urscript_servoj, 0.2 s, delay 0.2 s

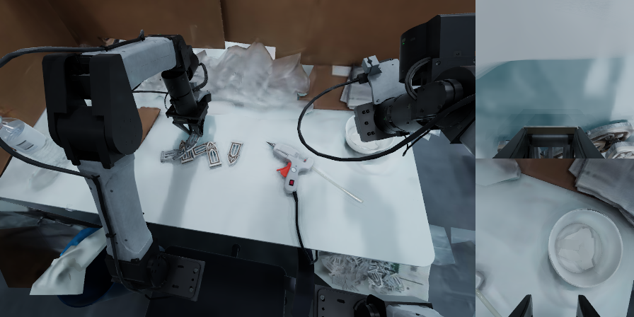R joints 9 83 69 -45 5 -13, 360 -191 168, 51 -1 -86, 30 -94 19, 31. L joints 2 128 100 -74 3 7, 377 234 28, -20 -7 -98, -7 -99 8, 31. Camera 55 -1 556, 42 16 -89, 18 -98 -9
servoj([0.1486, 1.4527, 1.1991, -0.7925, 0.0888, -0.2305]) # right
rq_move(174) # right
servoj([0.0338, 2.2307, 1.7467, -1.2906, 0.0580, 0.1257]) # left
rq_move(175) # left

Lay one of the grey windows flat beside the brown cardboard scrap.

rq_move(172) # right
servoj([0.1368, 2.2419, 1.8454, -1.2933, 0.0235, 0.2210]) # left
rq_move(202) # left
